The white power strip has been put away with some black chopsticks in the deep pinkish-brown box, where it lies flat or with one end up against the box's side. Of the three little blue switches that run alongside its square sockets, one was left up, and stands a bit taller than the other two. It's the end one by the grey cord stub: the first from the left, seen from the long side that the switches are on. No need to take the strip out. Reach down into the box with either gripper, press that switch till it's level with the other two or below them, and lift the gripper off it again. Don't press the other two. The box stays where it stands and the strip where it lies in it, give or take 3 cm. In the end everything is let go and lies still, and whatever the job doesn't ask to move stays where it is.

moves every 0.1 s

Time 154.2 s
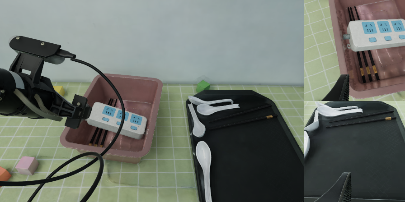C543 R577599290501538593600497501100 L455573329521574564593505464095

L495491487505500497507
L497503498
L497507500
L497506501
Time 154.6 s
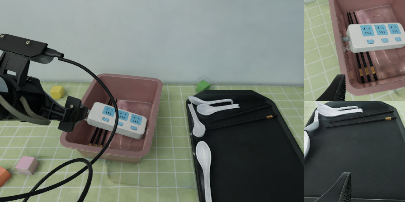C543 R577599290501538593600497501100 L455571327523572566593505463098

L498505501
L499504501
L499503501
L499502501
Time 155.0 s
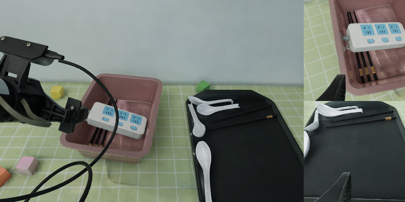C543 R577599290501538593600497501100 L455572327522572566593504464098

hold
hold
hold
hold
